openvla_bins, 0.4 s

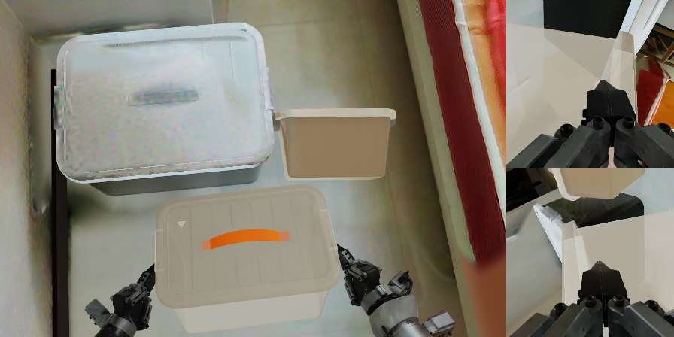R 155 146 1042, -44 -61 66, -13 77 63, 0. L -181 182 1029, 33 -68 66, -27 -73 -62, 0. Camera 1337, 0 -28 -96

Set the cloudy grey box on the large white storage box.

128 128 128 128 128 128 0 128 128 128 128 127 129 0
